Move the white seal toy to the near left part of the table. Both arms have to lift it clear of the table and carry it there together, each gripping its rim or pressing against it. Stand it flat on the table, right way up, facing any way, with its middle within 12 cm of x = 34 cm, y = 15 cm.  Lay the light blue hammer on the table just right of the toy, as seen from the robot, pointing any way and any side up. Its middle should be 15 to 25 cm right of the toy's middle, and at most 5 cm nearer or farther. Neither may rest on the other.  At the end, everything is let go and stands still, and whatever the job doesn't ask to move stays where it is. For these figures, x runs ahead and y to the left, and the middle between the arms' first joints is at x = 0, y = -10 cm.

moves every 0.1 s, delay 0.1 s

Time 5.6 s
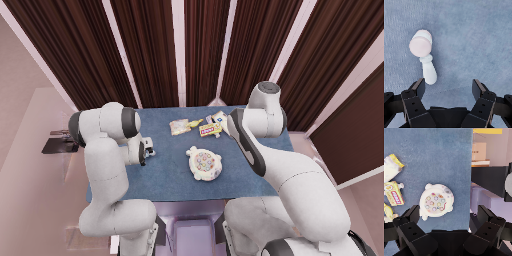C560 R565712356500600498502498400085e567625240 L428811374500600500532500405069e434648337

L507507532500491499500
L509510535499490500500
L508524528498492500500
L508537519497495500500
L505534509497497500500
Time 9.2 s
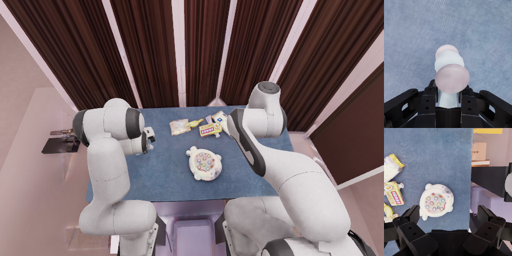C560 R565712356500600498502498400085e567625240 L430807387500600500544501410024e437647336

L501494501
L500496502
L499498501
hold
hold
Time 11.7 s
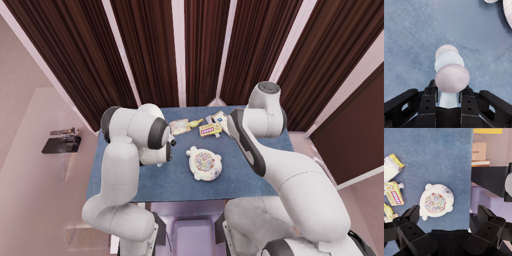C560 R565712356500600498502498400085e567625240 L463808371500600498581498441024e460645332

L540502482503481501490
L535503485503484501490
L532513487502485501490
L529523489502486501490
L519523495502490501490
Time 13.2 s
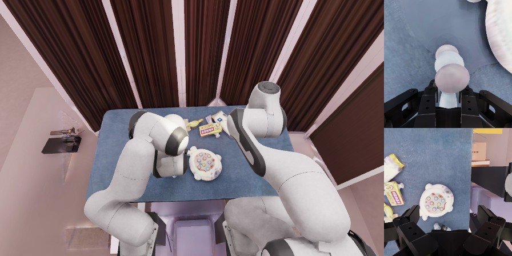C560 R565712356500600498502498400085e567625240 L481824362498600498594501467024e475659336

L504514507503499498490
L504514507
L504514507
L505511507502500499520
L505509507502500499520
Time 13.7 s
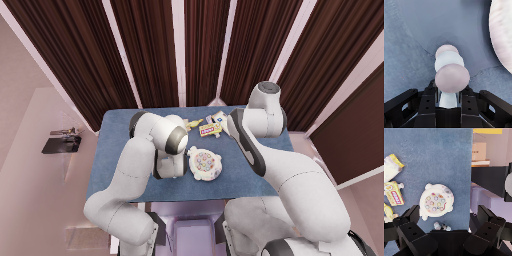C560 R565712356500600498502498400085e567625240 L481827362499600498595501468024e474662338

L505506507502500499520
L504505507502500499511
L504505507
L504505506
L503505505
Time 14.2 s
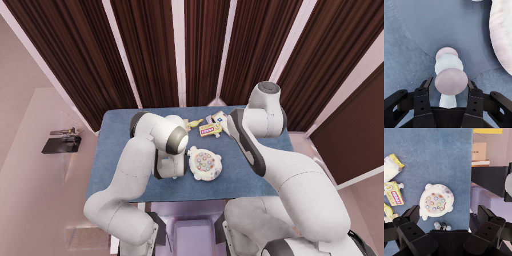C560 R565712356500600498502498400085e567625240 L482827362499600499595501468044e475663338

L502504503
L501503502
hold
hold
hold
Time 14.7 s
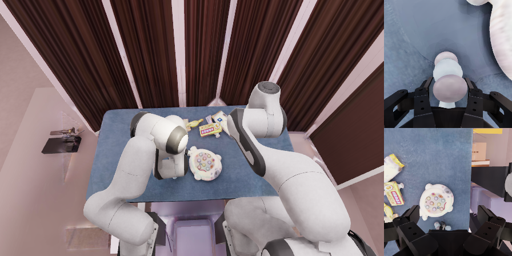C560 R565712356500600498502498400085e567625240 L483829363499600500595501468043e474665339

hold
hold
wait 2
R498514504500498501484 L500484499
R496528508500496501484 L499469499
R495541512500493502487 L499454499
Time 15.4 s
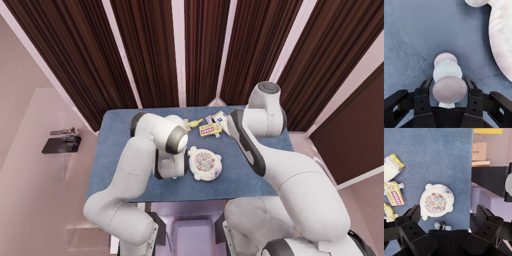C560 R565712357500600498502498400077e567624241 L483828364500600501595500468043e474664339

R495539509499494502500 L498455496
R494542510498493503500 L499455491498501500500
R493544512499493503500 L501457487
R492547514499492504500 L503457484498501501500
R493538510499494504500 L502466485
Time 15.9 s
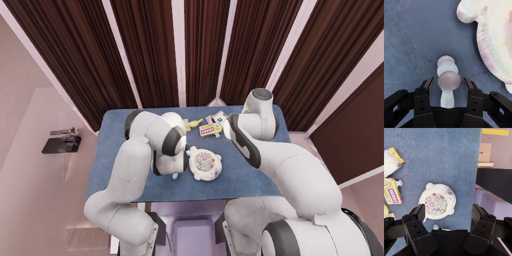C560 R563726361499600498509498400069e567621250 L484816366501600503594500466043e473654333

R493540510499493504500 L507475482499501500526
R493542512499493504500 L512483478500500500526
R492547513499492504500 L514489476500501499521
R493539510499494503500 L512492480500500500512
R493541510499494503500 L513494481502500499500
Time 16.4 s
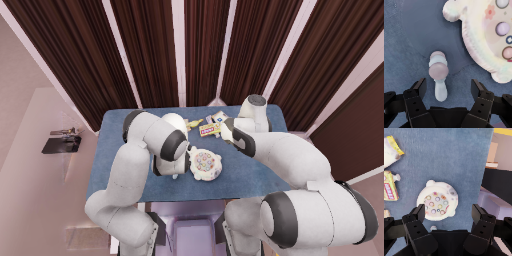C560 R561740365496600497517498401069e568617264 L488810362502600503592499461067e474648327

R493543512499493503500 L515495482503500499500
R492547513499492504500 L517496480504501499500
R494538510499494503500 L512497483
R495541512499494503500 L511499483502500500500
R495542515499493503500 L512501483502500500500
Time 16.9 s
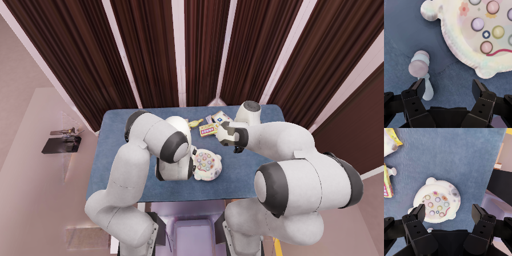C560 R559754368494600496524498403069e566617280 L495809358504600506590499456068e476648326

R494546518499492503500 L515502482503500499500
R496538516499494502500 L511503484
R496541516499494502500 L512503483503500500500
R496544518499493502500 L512504483503500500500
R495548519499492502500 L514504482503501500500
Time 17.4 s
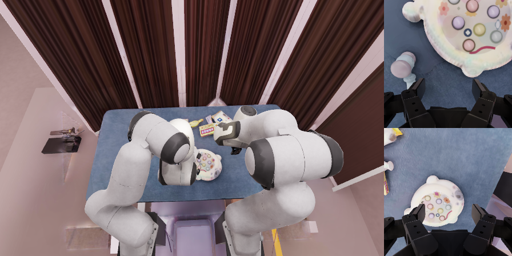C560 R557767371491599495531498405069e564619297 L502809354507599510588499453068e478649326

R495540516499494502500 L511503484
R494543516499493502500 L512503483503500500500
R494545517499493502500 L514503483503501500500
R494549519500492502500 L516504481504501500500
R496541516500494502500 L511504484
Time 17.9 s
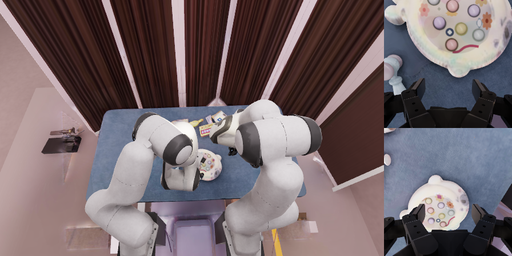C560 R555781375489599494539498408069e561626313 L508810349509599513586499448068e480651327

R497544516499494502500 L506503488
R496546517499494503500 L500502493
R495548518500493503500 L497502497500497501500
R496542516500494503500 L497501498500497501500
R496539515500495503500 L497501498500497501500e507499493
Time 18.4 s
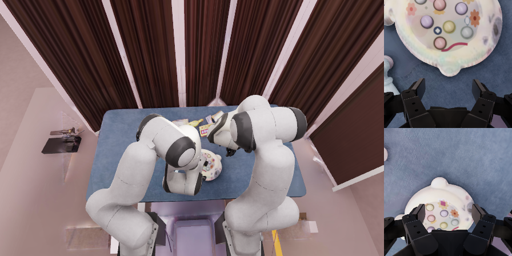C560 R553794379488599492546498411069e560635327 L511811347510598514585499447068e483653326

R496534513500496503500 L497501498e507499493
R496530513501496502500 L497501498
R496527512501497502500 L499500497
R496523510501497502500 L499500498
R497520509501497502500
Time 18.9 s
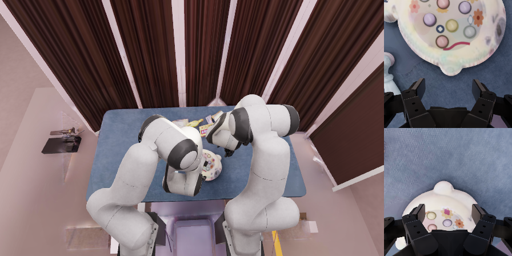C560 R552804382487599491551498414069e561643336 L511811346509598515586500449068e485653324

R498518508
R498516507
R498516507500498502500
R498516506 L501499499
R498513506 L501498499
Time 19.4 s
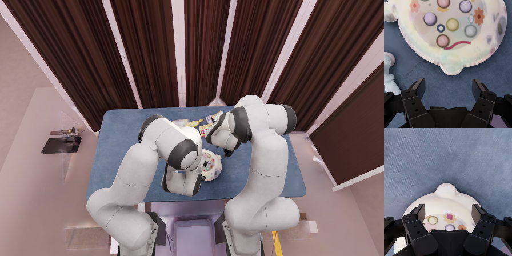C560 R551809384487599490552499415069e562647339 L510811346509598515586500449068e485653324

R499510505
R499508504
R499506503
R499505502
R499505502
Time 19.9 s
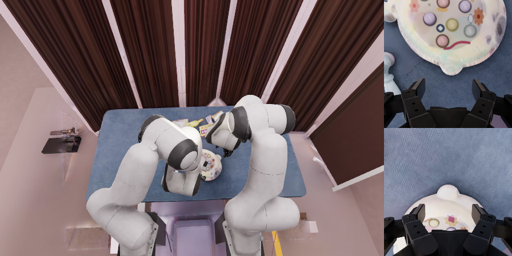C560 R551811384486598490553499415069e562649341 L511811346509598515586500449068e485653324

R500504502
R500502501
hold
hold
hold
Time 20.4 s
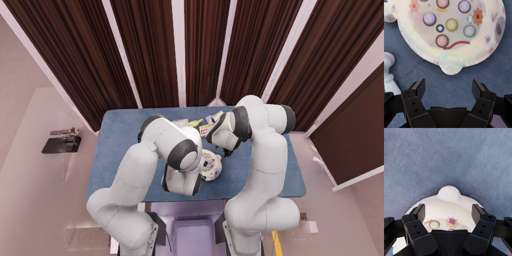C560 R551812385485598490554499416069e563650342 L511811346509599515586500449068e484652324

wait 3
R502507499 L504509501
R505515499 L507517501
R505527499 L508529502
R504536500 L508539503
R502542501 L506547504
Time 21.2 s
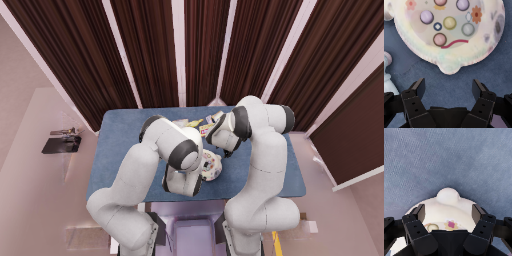C560 R552815385486598490553500416069e563653344 L511813345509599514586499448068e486654325

R501545502 L504552506
R500541503 L503549509
R499536504 L502545510503499500500e514549516
R498525504 L504534512503499499500e511537510
R496516503 L505524513504499499500
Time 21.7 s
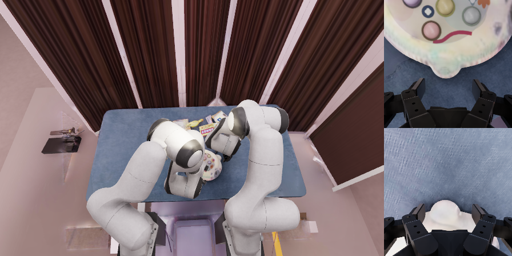C560 R553829384486598490553499415069e565664350 L512826344508599511586499449068e489666330

R495508502 L506515514504500499500
R495504500 L507510513504500499500
R495502499 L508508512504500499500
R495501498 L507509511503500499500
R497501498 L504509510
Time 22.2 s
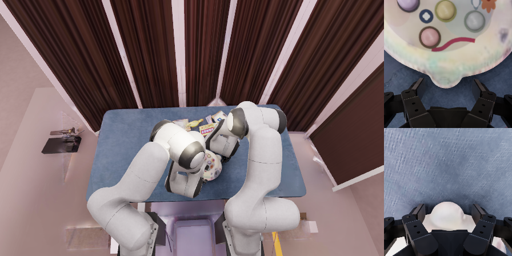C560 R551832384485598490553500415069e565667351 L514829347508599513586499449068e491669330

R498501498 L502509508
R498501497500500500460 L501510507502500500460
R498501497500500500460 L501510506502500500460
R498501496500500500460 L501510506502500500460
R498502494499500500460 L504508505502501500460
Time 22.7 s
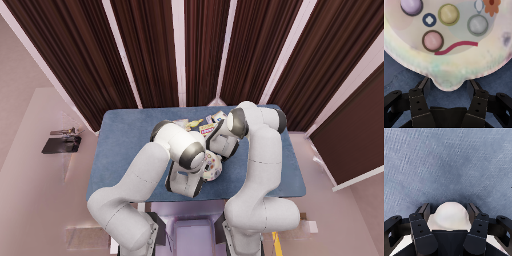C560 R551831385486599492553501415052e565667351 L514829347508599513586500449051e491670330

R497500493498498500460 L504507507502501499460
R496500493498497500460 L504507507502502500460
R496500493498497500460 L504507507502502500460
R496500493498497500460 L504507507
R496500493498497500490 L504507507
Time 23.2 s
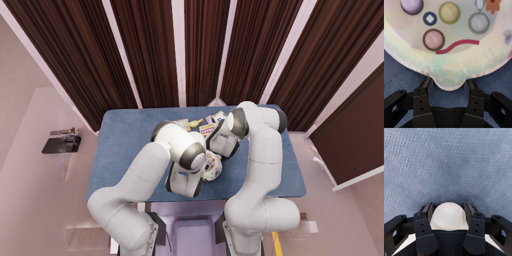C560 R551831385486599492552501414047e565666351 L514829347508599514587500450046e491669329

R496500493498497500490 L504507507
R496500493498497500490 L504507507
R496500493498497500490 L504507507
R496489493498497500490 L504496507
R496478493498497500490 L504485507
R491456492498497500490 L498463506
R486435491498497500490 L493442505
R481417488497497500490 L487423502
R481429484496497501490 L488433499
R479426481496497501490 L486428496500503500490
R483446478495498501490 L489447494499504500490
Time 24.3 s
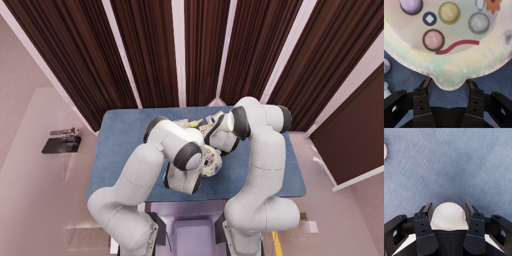C560 R549815388486599495552503415046e563654344 L512815350508598516587500451046e488657325

R487463478495498500490 L493462494499504500490
R490477479495497500490 L496476495500504500490
R492486481496497500490 L498485497500503500490
R493490483496497500490 L500488498500503500490
R493490483496497500490 L500489498500503500490
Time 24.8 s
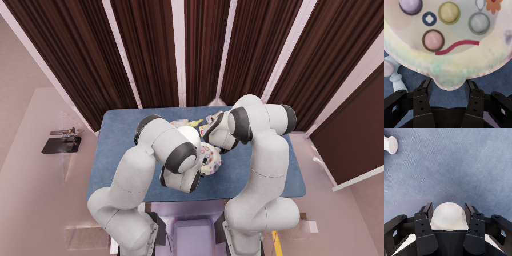C560 R547806386485599494551503414046e561646338 L509806348508599515587500451046e483647320

R493490485496497500490 L500489500501503500490
R494491487497497500490 L501491503502503500490
R495493489497497500490 L501494505502503500490
R496496490497497501490 L502497506502503500490
R496499490497497501490 L503498506502503500490
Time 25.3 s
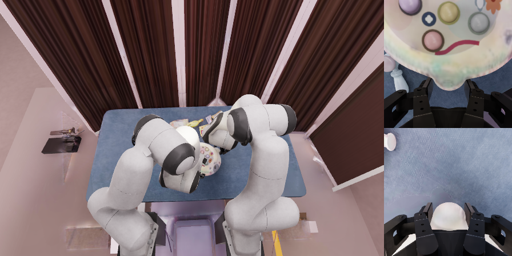C560 R546804385486599493552502414046e560644336 L509804347508599514587499451046e482644318

R496499490497497501490 L503499506502503500490
R496499490497497501490 L503499506502503500490
R496499490497497501490 L503499506502503500490
R496499491497497501490 L503499506502503500490
R496499491497497501490 L503499507502503500490
R496499491497497501490 L503500507502503500490
R496499491497497501490 L503500507502503500490
R496499491498497501490 L503500507502503500490
R496499491498497501490 L503499507502503500490
R496499491498497501490 L503499507502503500490
R483499489498499501490 L488499506502504500490
R469499487498500501490 L473499506502505500490
R457498485498501501490 L459498505502506500490
R460498487 L462498507503506499490
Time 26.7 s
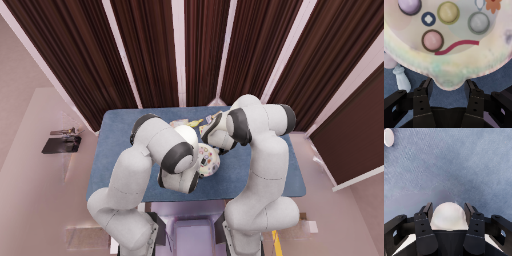C560 R543804383485599492551501414046e558643336 L506803346508599512587499450046e480644319

R458497487499501500490 L460498507503506499490
R459497486499502500490 L460498507503507498490
R457498486499502500490 L458498507504507498490
R465498487 L467498507504506498490
R463498487500502501490 L466497507504506498490
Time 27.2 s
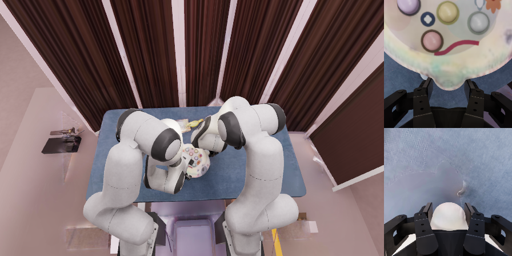C560 R528803381486599492548500412046e551643335 L489803344508599511584500446046e469643326

R462498487 L464497507504506498490
R458498487500503501490 L460497508504507498490
R464499490 L467498508504506498490
R462499490500501501490 L465498509504506498490
R460499491500501501490 L463498509504506498490
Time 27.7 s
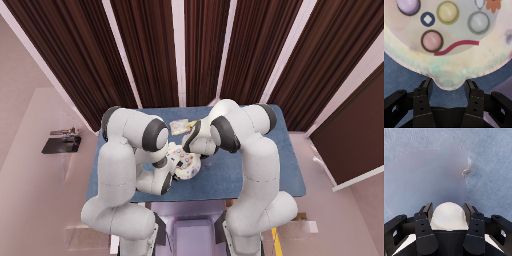C560 R515803377486599492543499410046e544643333 L474803342508599511581499442046e458643331

R455500492500502501490 L459498510504506498490
R462500494 L466499510504505498490
R459501494500501501490 L464499510504505498490
R458503494 L463499510504505498490
R455504494500501501490 L459499510504505498490
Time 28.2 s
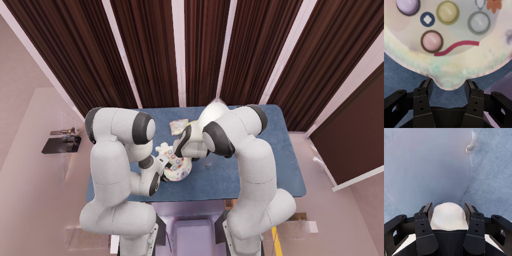C560 R502802373485599493539499408046e538643330 L460803341509599510578499438046e446643333

R462505496 L467499510504504498490
R460506495500500501490 L465499510504504498490
R458507496500501501490 L464499510504504498490
R454507495500501501490 L459499510504505498490
R461508497 L467499510504504498490
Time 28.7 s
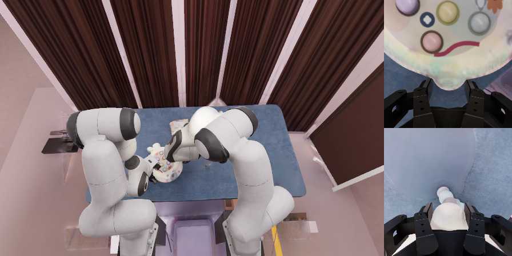C560 R489801370485599494535500406046e531644327 L445803340510599510575499434046e433643333

R459509496499500501490 L465499509504504498490
R457510496499501501490 L463500509503504498490
R453510495499501501490 L459500510503505498490
R460510497 L466500511503504498490
R459514498499501501490 L464504511503504498490
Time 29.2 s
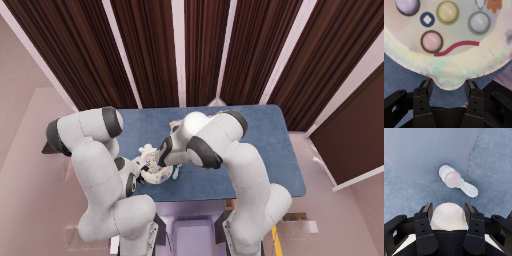C560 R476801367485599495531500405046e524646323 L430803338511599510573499431046e420643330

R458517498499501501490 L463507511502504499490
R459520498 L463509512502504499490
R463532499500501501490 L467521511502504499490e462522501
R469543500 L473533510503503498490e463537512
R478546502 L482537510503502498490
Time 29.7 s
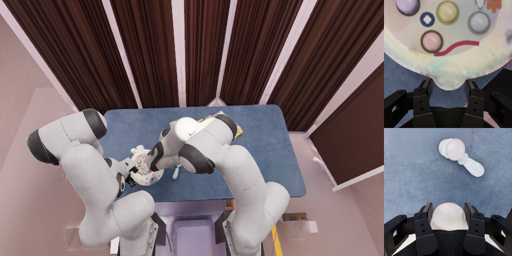C560 R463804364484599495528500404046e517651321 L416805337511599509569500428046e409645326

R488552504 L491545511503501497490
R494552507 L496547512504501498490
R496550508 L499545512504500498490
R497546509 L499541510504499498490e481551521
R496536509 L499531510504498499490e483539513
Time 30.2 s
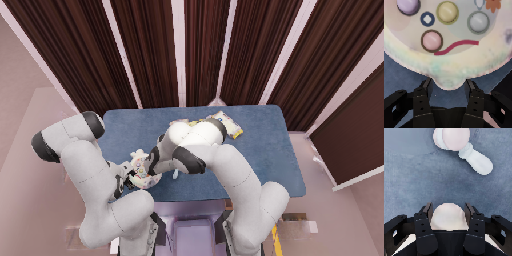C560 R460817362485599494528498404046e511661324 L412818337512599508567498426046e402657332

R496530511 L500525510505497499490
R496526512502500503490 L500521509505496499490
R496524512501500503490 L500519509505496499490
R496523511 L499518508504496499490
R497521511 L500516508504496499490
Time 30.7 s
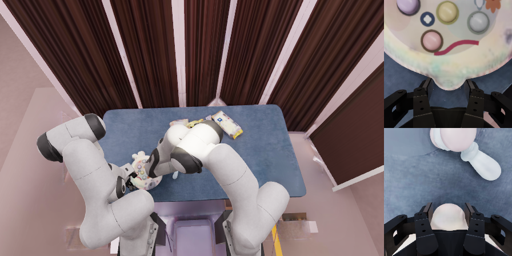C560 R460824362486599494528498404046e509667327 L412825337512599508566498425046e399665335

R497521511 L500516508505496499490
R497520511502500502490 L500516507505496499490
R497521511502500502490 L500516507505496499490e483523499
R497519510 L500514507504496499490e483520498
R497516510502500502523 L500511507504496499523
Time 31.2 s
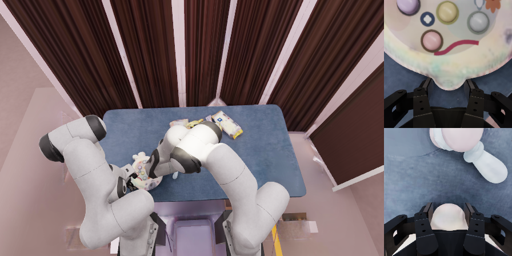C560 R460827362486599494528498404046e509670328 L412828338513599508566498425046e398669336

R497513510502500502523 L500508506504496499523
R497512510502500503523 L500506506504496499523
R498511511502501502516 L502507503503496499515
R500511513502502502508 L504507498501497499507
R500511514502502502500 L505506495
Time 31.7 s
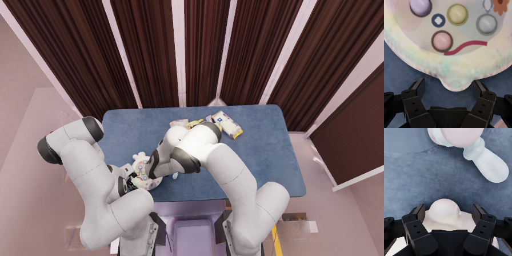C560 R459829361485599493530498405069e509672328 L410829340512599512567501426069e395671336

R500509513502502502500 L504505495
R500507509 L502503497
R499504505
R498501501 L498499499
R498498499 L498498500
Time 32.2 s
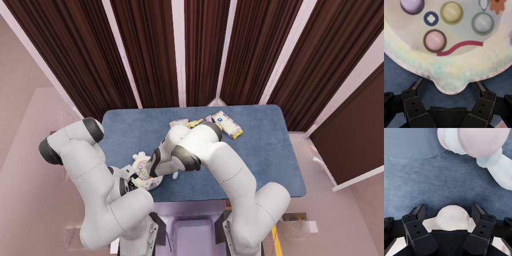C560 R460832365484598495528500404069e510675331 L412831339513598512568500427068e394674336

R499497498 L498498499
R500498499 L498498499
R501498499 L499498499
R502498499 L499498499
R502498499 L499498499
R502498499 L499498499
R502498499 L499498499
R502498499 L499498499
R502498499 L500498499
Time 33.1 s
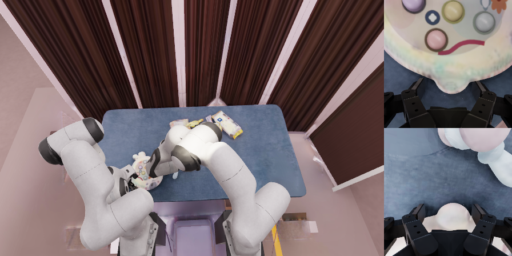C560 R459832365483598495529500404069e509675331 L412831339512598512568500427068e394674336

R502498500
R502498500 L501499499
R502498499 L501499498
R501498499 L501499498
R501498499 L501499498
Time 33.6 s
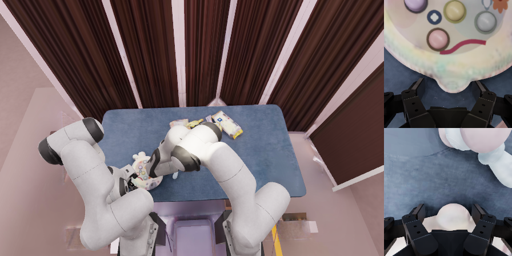C560 R459832365483598495529500404069e509675331 L411831339512598512568501427068e395673336

R501498499
hold
hold
hold
hold
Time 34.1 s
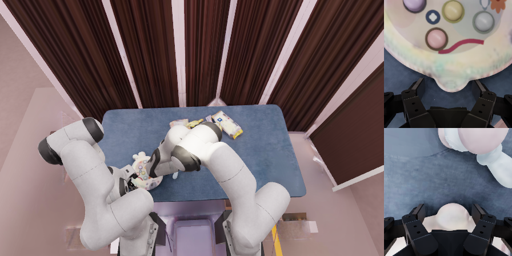C560 R459831365484599495529500404069e510674330 L412831339512599512568500427068e395673336

hold
R504499500 L497499497
R508498502 L494498495
R510488502 L493488494
R510477503 L493477493
R508457503 L495458495e494452470
R505441501 L497441497e498433458
R506432499 L497431497
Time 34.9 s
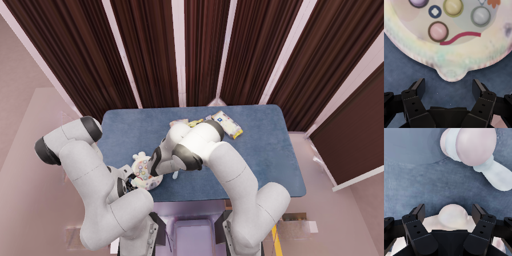C560 R462825366484599496528501404069e511669329 L409825337511599511569500427068e395666332

R507429497 L496426496
R512434496 L494429493
R515441496 L493434491
R517447496 L491439489
R518451496 L490443489
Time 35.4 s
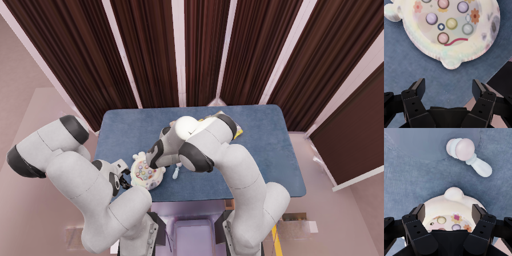C560 R463801368482598496528501404069e518650322 L408803336512599511568499426068e399642314

R514466496 L492459492
R509480496 L492474494
R505492496 L496487497
R503500497 L501494501
R502503498 L502498504
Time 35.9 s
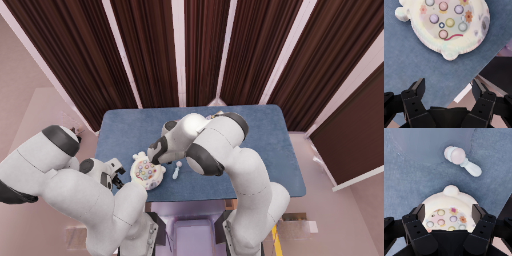C560 R467790367482598496527501404069e524641317 L405791332512599511567500426068e403629297

R501502500 L501498505
L499499504
L497499503
R499501502 L497500502
R498501501 L497500502
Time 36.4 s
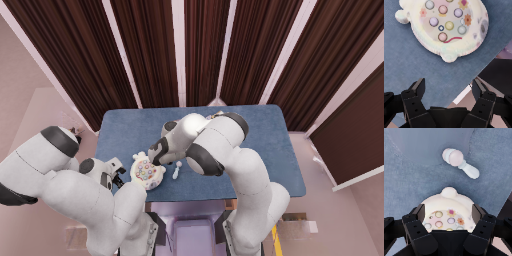C560 R468791367484599495528500404069e524641317 L406791333513599511568500427068e403629296

R498501501 L498500502
R498501502 L499500502
R498501502
R498501502
R498501501
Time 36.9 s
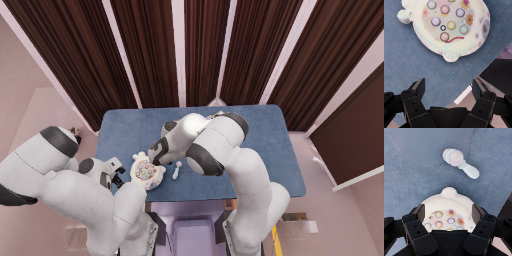C560 R468791367484599495529500404069e524641317 L405790334512599512568500427068e403629296

R499501501
hold
hold
hold
hold
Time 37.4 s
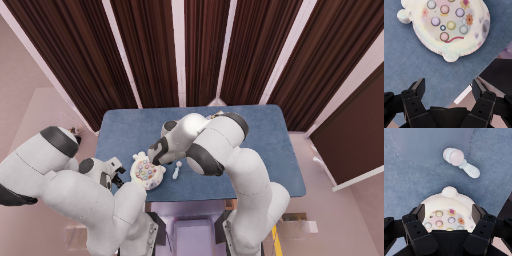C560 R467791367484599495529500404069e524641317 L405790333512599512568500427068e403629296

hold
hold
hold
hold
hold
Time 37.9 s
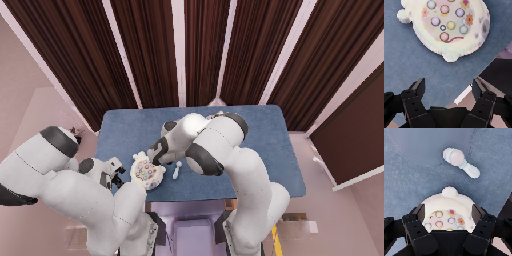C560 R467791367484599495529500404069e524641317 L405790333512599512568500427068e403629296

hold
hold
hold
